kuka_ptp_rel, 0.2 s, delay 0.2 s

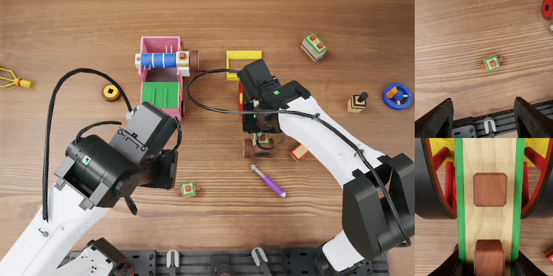R joints 27 100 70 -48 7 27, 330 -107 99, 24 -2 -97, -2 -100 1, 31. L joints -38 69 76 -80 -2 -28, 186 118 247, 25 -15 -96, -16 -98 11, 50. Camera 20 23 905, 32 0 -95, -2 -100 -1

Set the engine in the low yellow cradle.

R: PTP_REL {A1 -2.04, A2 4.74, A3 9.21, A4 -4.05, A5 -0.44, A6 -1.92}
R: GRIP(0.0)
L: GRIP(50.1)
